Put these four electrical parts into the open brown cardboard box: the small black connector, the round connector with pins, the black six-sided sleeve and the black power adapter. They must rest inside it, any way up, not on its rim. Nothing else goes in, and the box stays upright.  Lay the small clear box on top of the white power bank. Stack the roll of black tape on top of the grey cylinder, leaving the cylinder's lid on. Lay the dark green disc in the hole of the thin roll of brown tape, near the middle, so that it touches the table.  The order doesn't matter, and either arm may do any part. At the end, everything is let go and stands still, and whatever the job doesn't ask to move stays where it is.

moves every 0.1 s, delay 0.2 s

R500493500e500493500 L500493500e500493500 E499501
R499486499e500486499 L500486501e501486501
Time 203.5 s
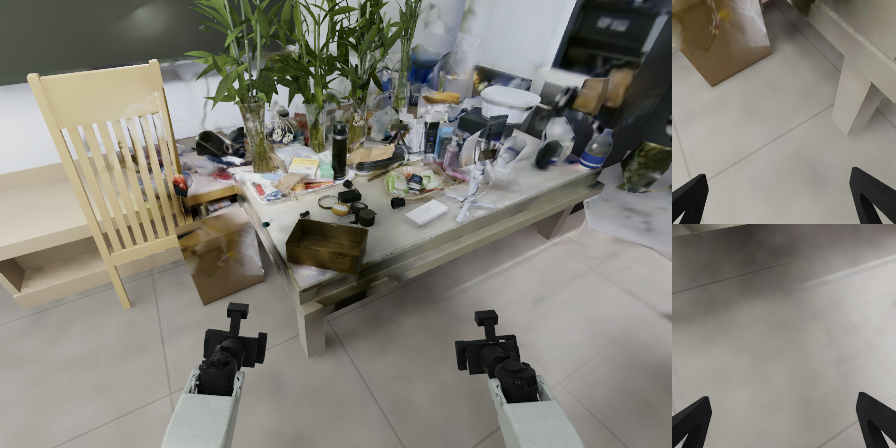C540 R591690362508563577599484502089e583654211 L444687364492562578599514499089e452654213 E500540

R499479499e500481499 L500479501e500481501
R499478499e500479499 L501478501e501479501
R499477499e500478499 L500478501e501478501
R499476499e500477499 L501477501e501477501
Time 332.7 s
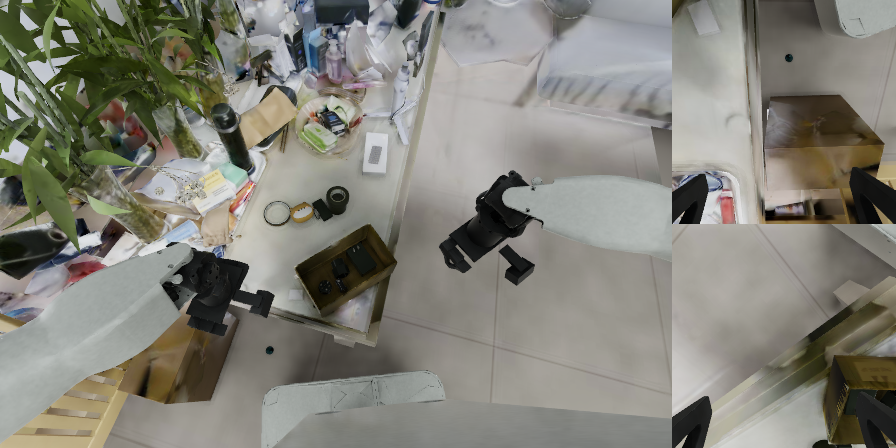C564 R571665315501600501418501442089e662575268 L450674290500600499475499403089e375600214 E494563

R500524499e501524500 L501523500e499525502
R500524499e501524501 L501523500e498526502
R500524500e501525502 L501523500e497527502
R500523501e501525501 L501523500e498527502
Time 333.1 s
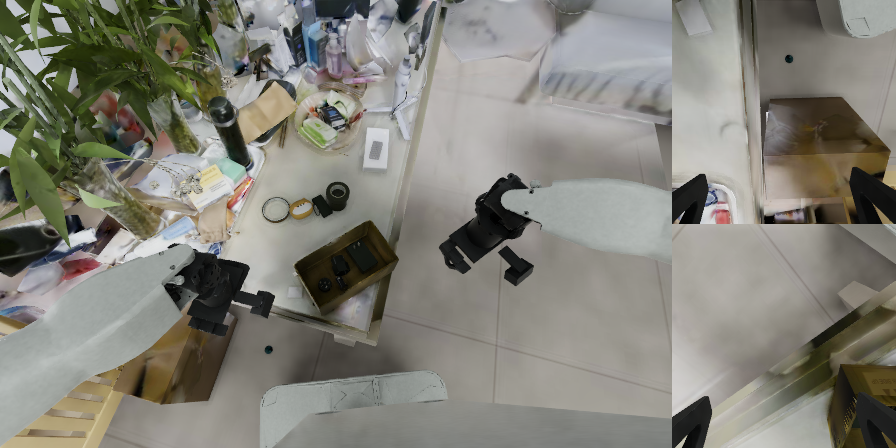C563 R568665316501600501418501442089e659574270 L447673291500600499475499403089e373599215 E494563

R500522502e501524501 L500522500e498525501
R500522499e501523501 L501521499e498524502
R500523500e501525501 L501522501e498526502
R500524501e501525501 L500523500e498525502
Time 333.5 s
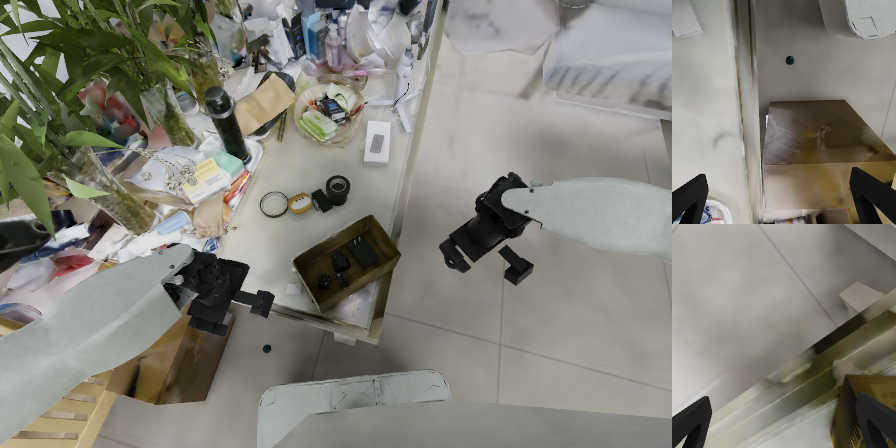C564 R571665311500600500418501443089e662575264 L450673287500600499475499403089e375600211 E494563

R500523499e501524501 L501522499e498524502
R500518500e501519501 L501517501e498520502
R500512501e501513501 L500512499e498514501
R500506501e501508501 L500506500e498508501
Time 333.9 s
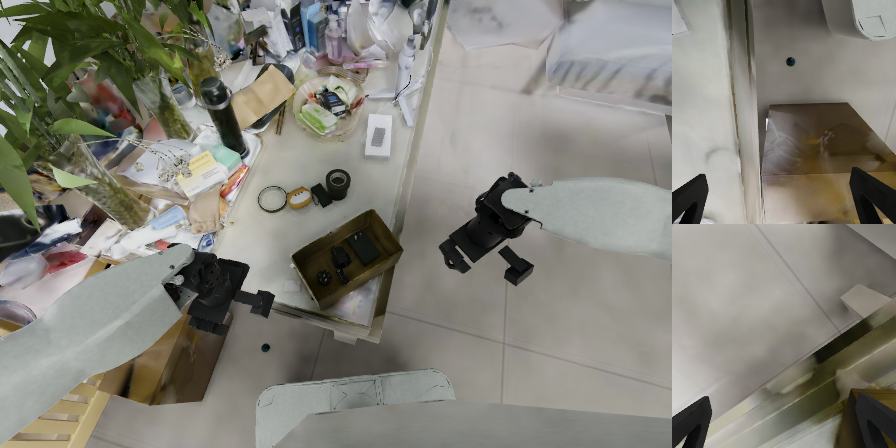C564 R566666314500600500418501443089e657575266 L445674291500600499474499404089e370600216 E494563

R501505500e501506500 L500504500e498507501
R500505500e501506501 L500503501e498507502
R500505500e501507501 L501503501e497508502
R500505500e501507501 L501505500e497508502
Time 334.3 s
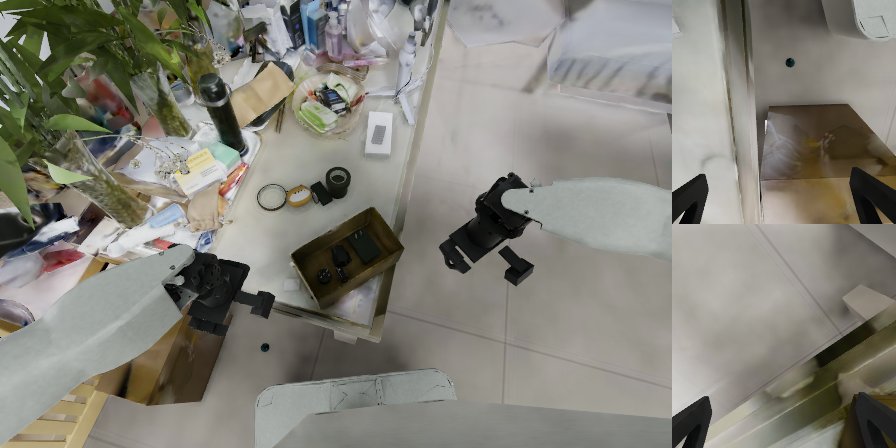C563 R570665314501600501419501442089e661575267 L449673288500600499475499403089e374600212 E494563

R500505503e501507501 L500507500e498508501
R500505502e500506500 L499504500e499505500
R500504501e500505500 L499504499e499505500
R500504501e501505500 L500504499e499505500
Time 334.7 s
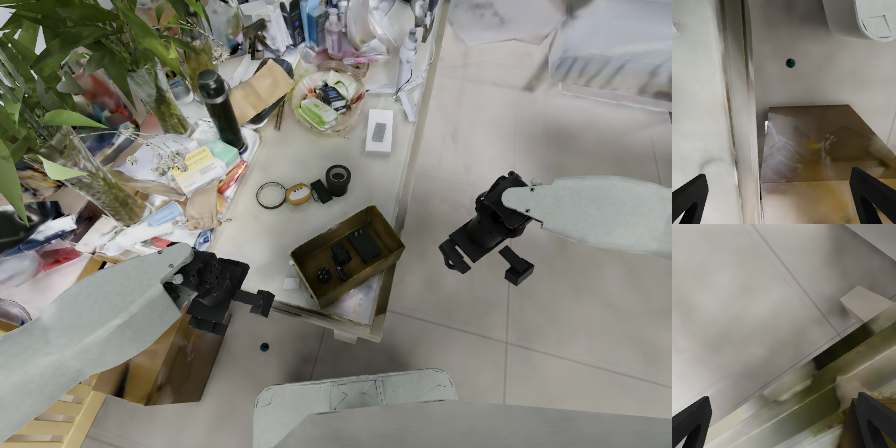C564 R569662308500600500418500443089e660572261 L448670284500600499474499403089e373597209 E494563

R501506500e501506500 L500504501e499506501
R501505500e501506500 L500504501e498506501
R501505500e501506500 L501504500e498507502
R501505500e501507500 L501504501e498508502
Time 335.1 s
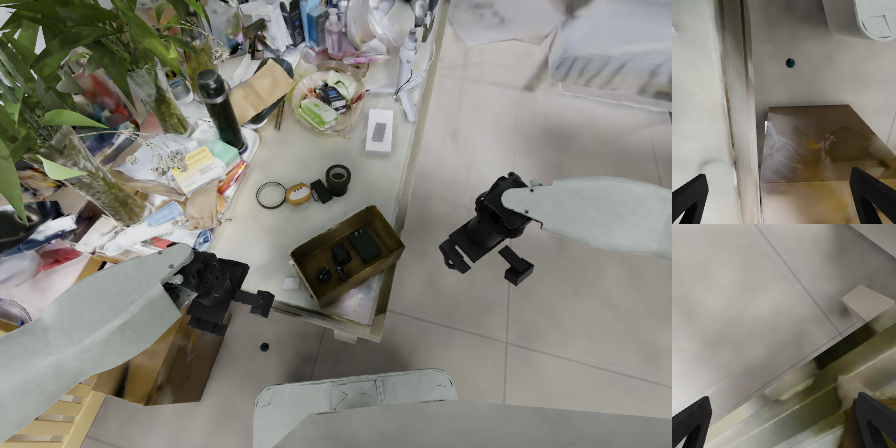C564 R569662308501600501418501443089e660572261 L448671284500600499474499403089e373597209 E494563

R501506501e501507501 L501505501e498509502
R500506500e501507501 L501505501e498509502
R500504503e501506501 L500505501e499507501
R500502502e500503500 L499502500e499503501
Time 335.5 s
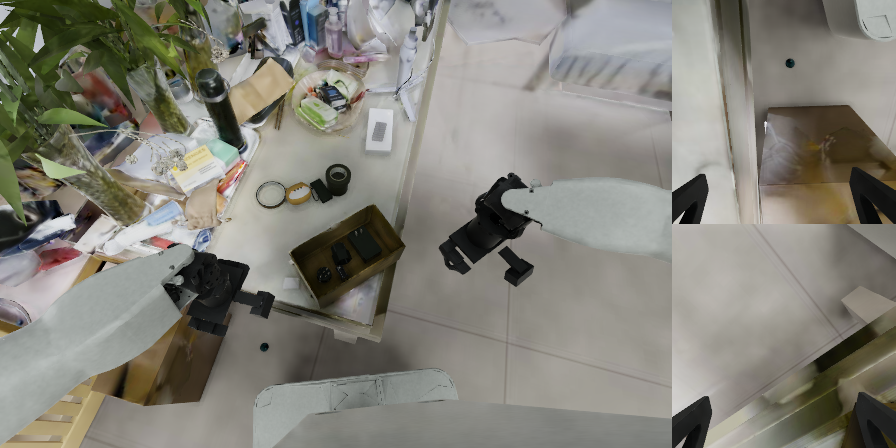C564 R569663308500600500418500443089e660573261 L448672284500600499474499403089e373598209 E494563

Re500502500 Le499501500
Re500502500 Le499501500
Re500502500 Le499501501
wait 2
R500502500
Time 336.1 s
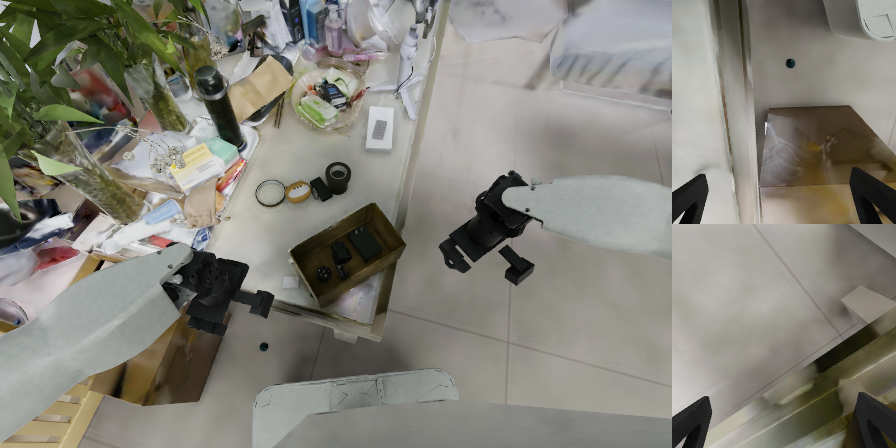C563 R568662314500600500418500442089e659572268 L447671290500600499474499403089e372597213 E494563

R500502500 L501502500
R500502500 L501502500
R500502500 L500502500
R500502500
R500502500
R500502500
R501502500
R500502500
R500502499
R500502500
R500502500 L496510489500499500487
R500502500 L493519477500499500487
R500502500 L486536462499498501466
R500502500 L484549453498497501473
L487559461497498501484
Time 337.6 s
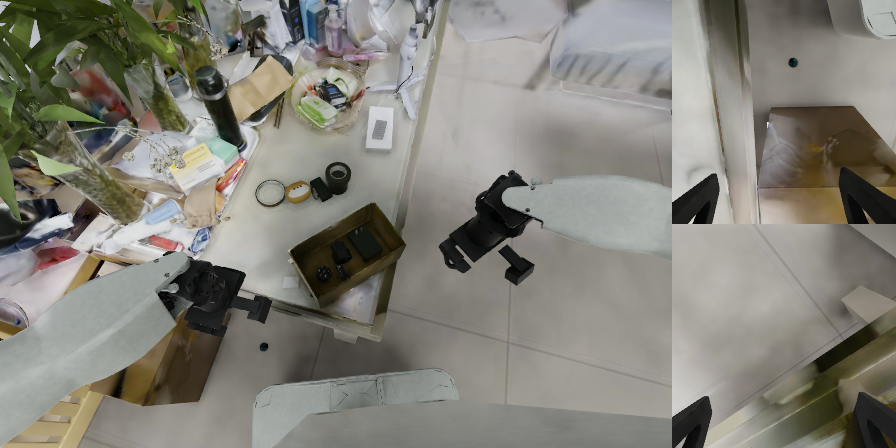C563 R568662314500600500418500442089e659572268 L444678282501600502475503403054e371596208 E494563

R500502500 L489565473497498502500
R500502500 L495568489
R500502500 L503567498
R500502500 L504568501
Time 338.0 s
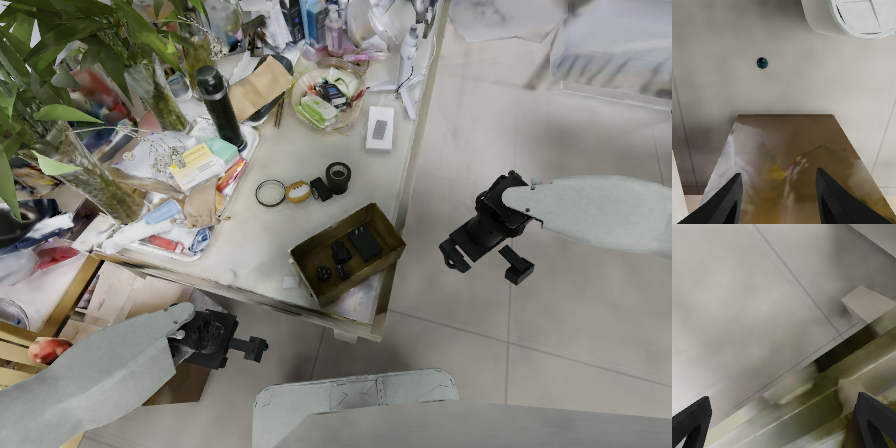C563 R568662314500600500418500442089e659572268 L439700272498600499479499402046e373599202 E494563

R500502500 L504569500
R500502500 L504569501
R501502500 L505569500
R500502500 L505569500
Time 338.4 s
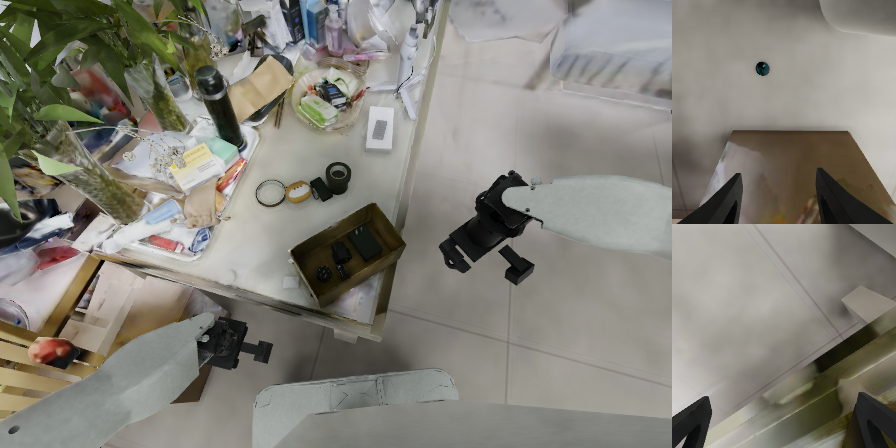C563 R568662314500600500418500442089e659572268 L438729273498600500479500402046e384614203 E494563

R500502500 L506568500
L507568505
L508565513
L509539514
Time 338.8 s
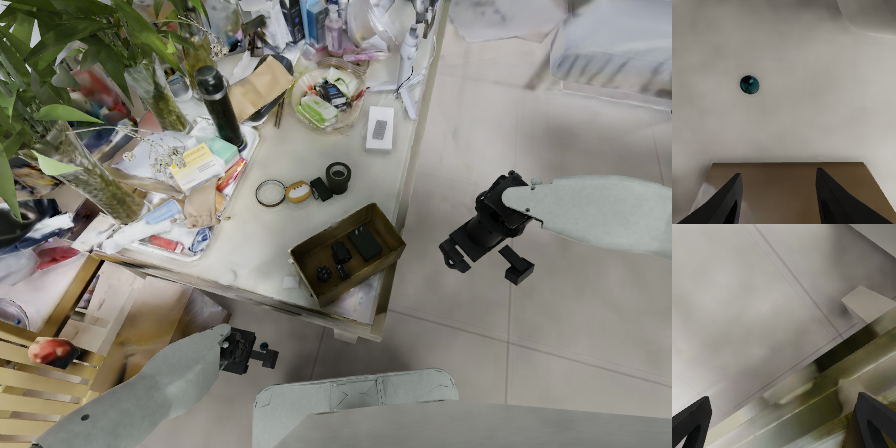C563 R568662314500600500418500442089e659572268 L438753272498600499479498402046e395624205 E494563

L511531518
L509536521
L505538520
L513531515
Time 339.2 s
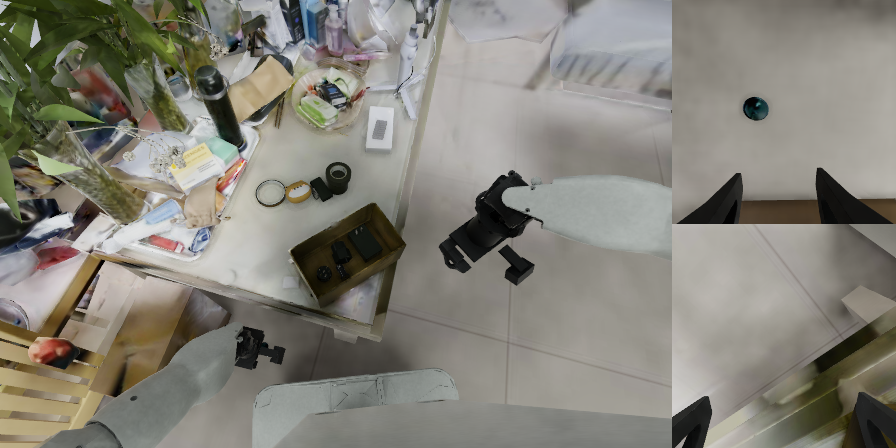C563 R568662314500600500418500442089e659572268 L438769278498600499479499402046e408633212 E494563

L511524508
L507520503
L504512501
L502506500
